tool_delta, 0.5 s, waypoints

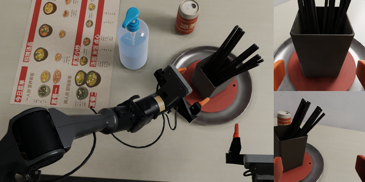R 291 746 167, 7 15 99, 98 -18 -5, 100. L 154 833 309, 76 41 50, 55 1 -84, 99. Camera 941, 0 94 33, 100 0 0

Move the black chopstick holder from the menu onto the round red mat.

L518501472500502500501
